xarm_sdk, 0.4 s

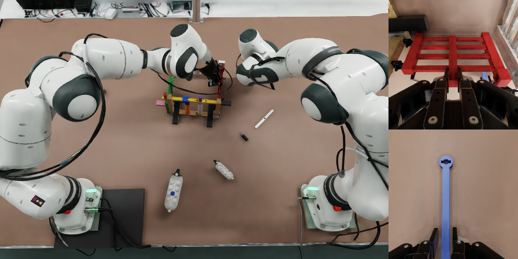R 581 -299 14, 6 -33 -94, -98 -19 0, 24. L 488 -94 121, -6 -49 -87, 99 -14 1, 15. Camera -85 30 1055, 34 0 -94, -1 -100 0
right.set_servo_cartesian([580.5, -298.6, 14.1, 179.9, -19.9, -78.8])
right.set_gripper_position(233)
left.set_servo_cartesian([488.2, -93.7, 121.3, 179.1, 29.3, 81.5])
left.set_gripper_position(145)

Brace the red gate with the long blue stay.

right.set_servo_cartesian([583.1, -297.7, 15.6, 179.9, -20.0, -78.8])
right.set_gripper_position(231)
left.set_servo_cartesian([488.5, -93.8, 121.4, 179.1, 29.3, 81.5])
left.set_gripper_position(0)
